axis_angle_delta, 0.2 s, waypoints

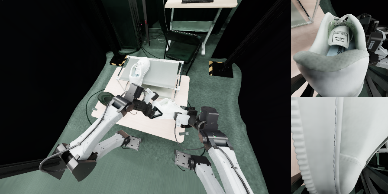R 257 -98 141, 50 57 -65, 79 0 61, 80. L 216 47 205, 16 -74 -65, -50 -63 60, 83. Camera 59 3 717, 40 23 -89, 27 -95 -13

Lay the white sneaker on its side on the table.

right position: 0.6 -0.1 0.3; rotation: -0.26 -0.82 -0.51 1.8; gripper: 3.9
left position: 0.1 0.0 0.0; rotation: 0.36 -0.73 0.58 0.2; gripper: 4.3
